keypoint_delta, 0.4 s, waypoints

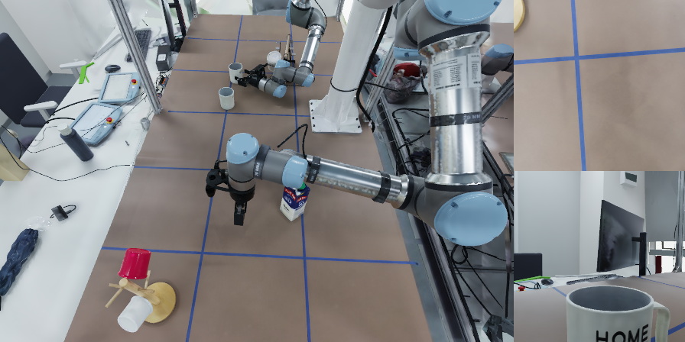R -103 971 1430, -78 7 62, 62 0 78, 87. L -47 776 396, -4 100 -3, 11 4 99, 88. Camera 1028, 0 81 58, 100 0 0

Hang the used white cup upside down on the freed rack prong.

R471513522497483496502483503
